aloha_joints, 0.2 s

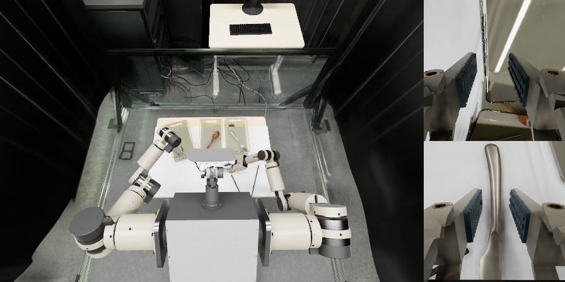R joints -25 95 81 -80 32 86 -68, 419 -80 31, 11 58 -81, 98 -17 1, 26. L joints -23 108 -53 -46 -34 98 -150, 495 184 101, 9 -19 -98, 96 29 4, 31. Camera -92 -6 1303, 48 1 -87, 0 -100 -1
[-0.402, 1.890, -0.921, -0.811, -0.590, 1.708, -2.610, 0.41, -0.441, 1.656, 1.406, -1.393, 0.560, 1.494, -1.192, 0.35]

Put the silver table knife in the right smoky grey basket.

[-0.402, 1.890, -0.921, -0.811, -0.590, 1.708, -2.610, 0.43, -0.448, 1.657, 1.407, -1.362, 0.561, 1.463, -1.212, 0.35]
